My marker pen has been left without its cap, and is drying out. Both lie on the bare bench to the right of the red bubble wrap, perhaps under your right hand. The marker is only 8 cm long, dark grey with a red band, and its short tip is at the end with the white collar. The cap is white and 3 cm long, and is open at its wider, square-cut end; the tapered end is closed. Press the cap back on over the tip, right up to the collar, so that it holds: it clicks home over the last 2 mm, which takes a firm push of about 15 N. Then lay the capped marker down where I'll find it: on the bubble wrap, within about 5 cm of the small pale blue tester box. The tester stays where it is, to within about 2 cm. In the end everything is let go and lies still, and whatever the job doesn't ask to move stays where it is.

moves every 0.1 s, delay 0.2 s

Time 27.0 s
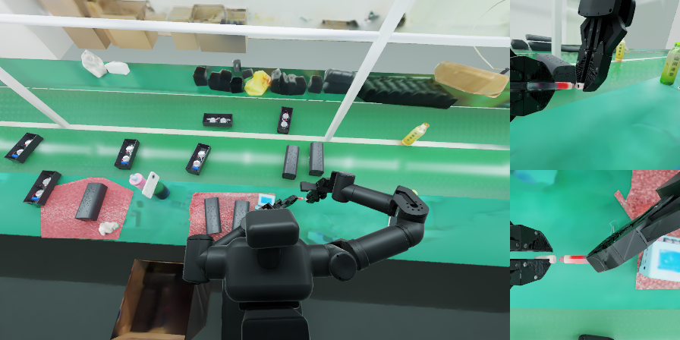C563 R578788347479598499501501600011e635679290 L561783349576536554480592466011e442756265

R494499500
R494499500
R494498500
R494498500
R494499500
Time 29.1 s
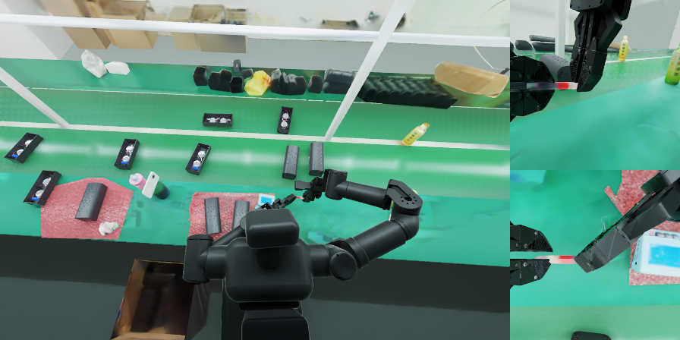C563 R572787349483599500504500600011e632677296 L559784351575536555480592467011e441756265

R488496494499496504491 L508499492
R494497494499496504491 L508499492
R497498494499497504491 L508499492
R496498496499498503491 L507499493
R498498497499498502491 L505500495
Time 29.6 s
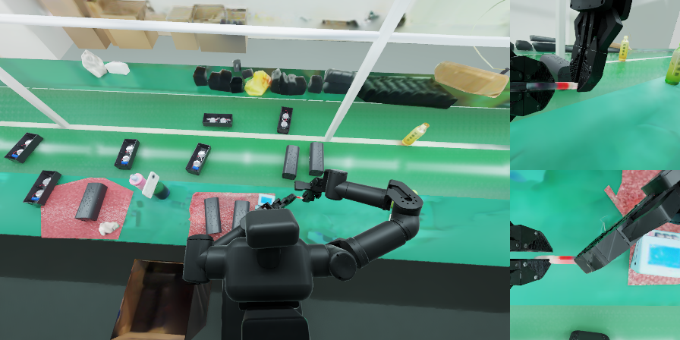C563 R572787348482598501503500600011e632677296 L559784350575536555480592467011e441756265

R500499497 L505500495
R501499498 L504500496
R502499498 L503500497
R504500499 L503500497
R505500499 L502500498
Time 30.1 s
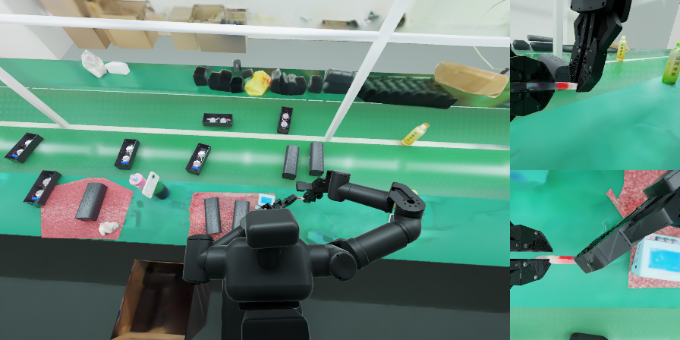C563 R573788348480598500501500600011e633678293 L560784349576536554480592467011e441756265

R506501500
R505500501
R504500501
R504500501
R504500501
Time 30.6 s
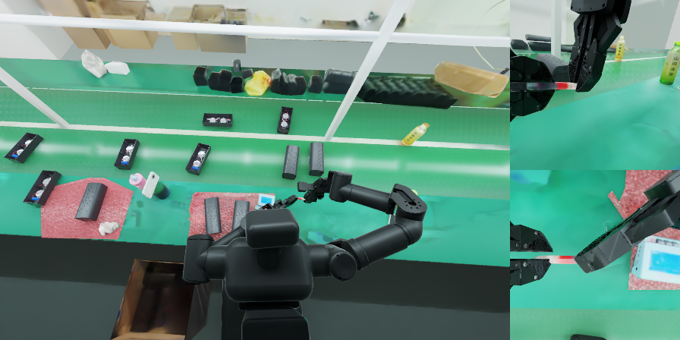C563 R574788347479598500500500600011e634678292 L561784349576536554480592467011e442757265

R504500501
R504500501
R503501501
R503501501
R503501501
R502500501 L499500501500500500522
R502500501 L499500501500500500522
L499500501500500500518
R499500498 L500500501500500500507
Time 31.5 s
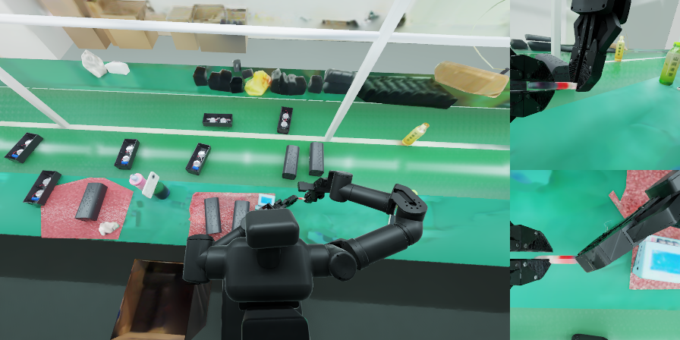C563 R575788347479598500500500600011e634678292 L561784348576536554480592466019e442756265

hold
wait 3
L487495494
L475490487
L469489483
L480492487
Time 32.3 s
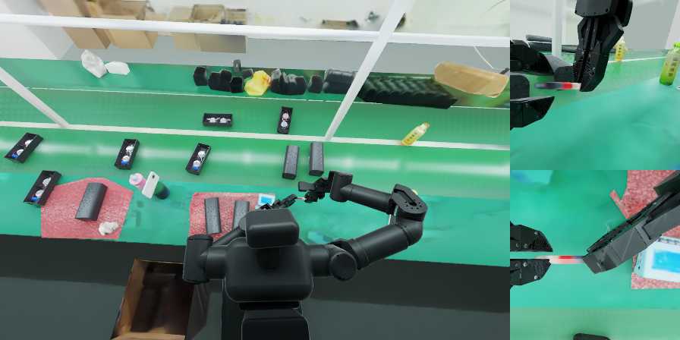C563 R575788347480598500501500600011e634678292 L558782347576536554480592467031e439756264

L478494494
L470493496
L463493498
L476495498
R492503490 L476496499
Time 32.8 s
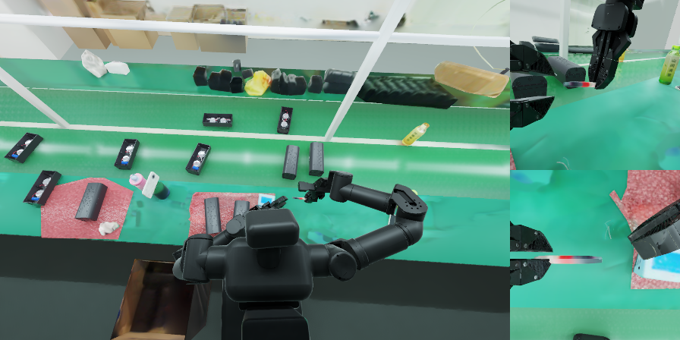C563 R575788347480598500501500600011e634678292 L543779344576536553480592466031e425752259

R485507480 L470494499
R482509475 L463495501
R487506482 L476496500
R487505483 L476496500
R485507480501501499491 L471494499
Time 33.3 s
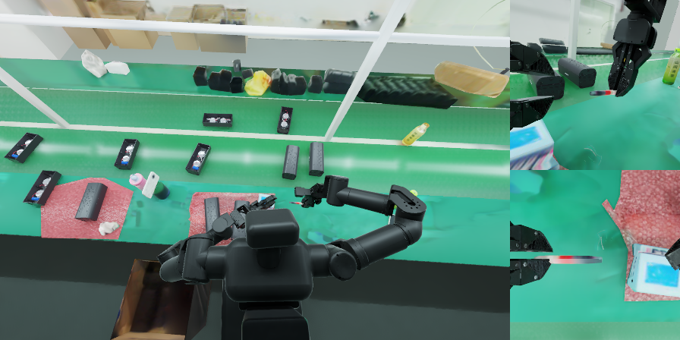C563 R570790340479598499501501600011e634679292 L528776344576536554480592466031e412744257

R481509474 L463495501
R486506482 L476496499
R487506483500500499491 L476497500
R484507481 L471495499
R480508475500500498491 L463495501
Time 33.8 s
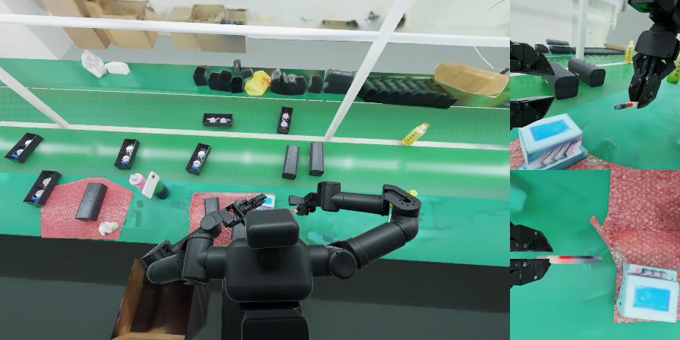C563 R563793330480598500502501600011e632681295 L514774345576536554480592466031e401735256

R486506483 L476497499
R482506488500500499491 L476497499e487482495
R477508489500502498491 L470495498e484474495
R472509487500501497491 L463496501
R480506492 L475500500
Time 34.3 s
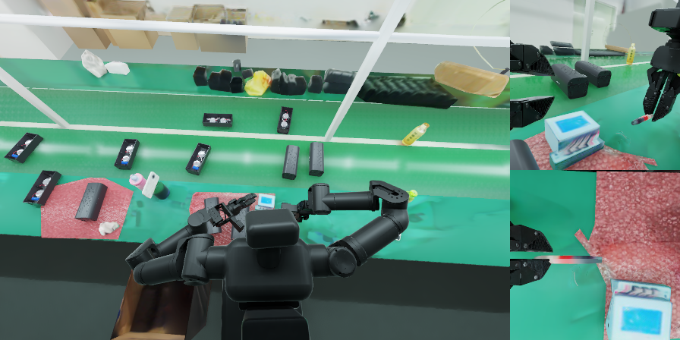C563 R554796321483599500505501600011e626684303 L500771345577535553481592466031e392723255

R479506499501501498491 L475500499
R474507504501503496491 L469497499
R467507504500502497491 L462498501
R477505504 L475499499
R477507506501502496491 L491502498
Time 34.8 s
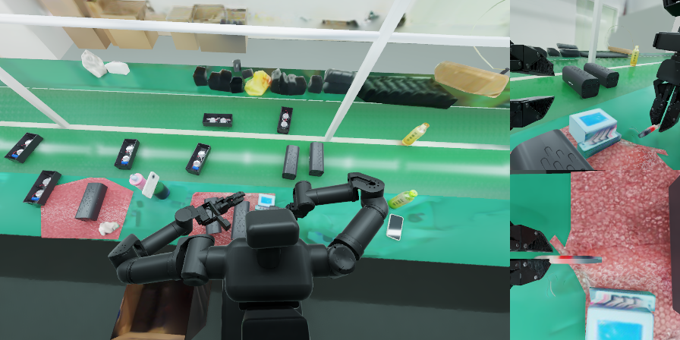C563 R541799319489599500509501600011e613691316 L484769347577535554481592467031e384709256

R473509509501504494491 L500502498
R468509510500503496491
R481506507500502497491
R487509505
R490512504501501498491
